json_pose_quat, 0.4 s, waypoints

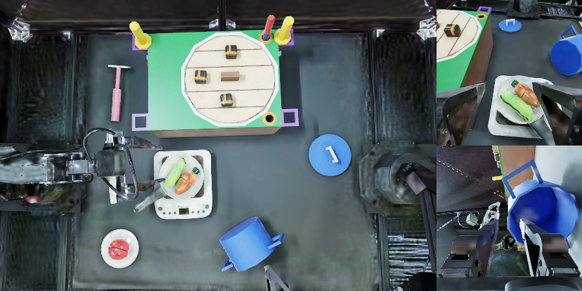R -225 -114 112, 86 51 -1, -7 9 -99, 29. L 31 143 171, 7 -87 -50, -99 -10 3, 61. Camera -1 0 851, 11 1 -99, 0 -100 -1
{"right": {"position": [-0.225, -0.114, 0.112], "rotation": [0.629, -0.595, 0.389, -0.314], "gripper": 0.029}, "left": {"position": [0.031, 0.143, 0.171], "rotation": [0.348, 0.647, -0.574, 0.362], "gripper": 0.061}}

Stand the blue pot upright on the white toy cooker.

{"right": {"position": [-0.217, -0.105, 0.111], "rotation": [0.635, -0.591, 0.390, -0.307], "gripper": 0.027}, "left": {"position": [0.031, 0.143, 0.172]}}
